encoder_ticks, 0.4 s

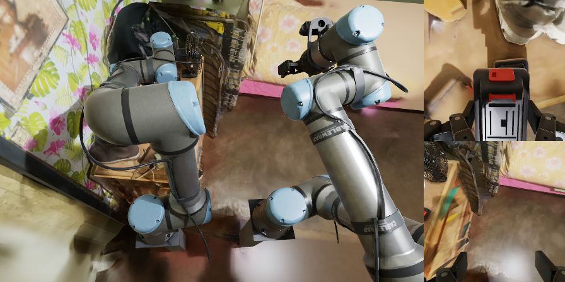R joints -72 -54 -112 -77 84 14, 375 -276 429, 48 2 -88, 3 -100 -1, 87. L joints -82 -104 -107 -61 89 -57, 550 166 124, 0 0 -100, 90 -43 0, 68. Camera -169 31 988, 48 -3 -87, -5 -100 1
1227,1431,776,1166,3005,2211,87,1116,862,834,1359,3063,1403,68

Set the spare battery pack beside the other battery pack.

1227,1431,776,1166,3005,2211,87,1132,905,807,1344,3063,1375,28
